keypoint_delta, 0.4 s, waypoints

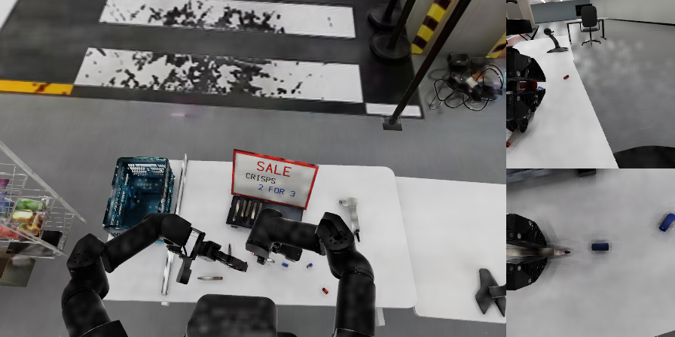R 62 1358 353, 1 100 -1, -38 -1 -92, 10. L -18 1239 285, 83 48 -28, -44 88 20, 10. Camera 1380, 1 88 48, 100 -2 0

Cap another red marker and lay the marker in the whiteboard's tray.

R535421515406485502403476527 L538502515485511488480530490
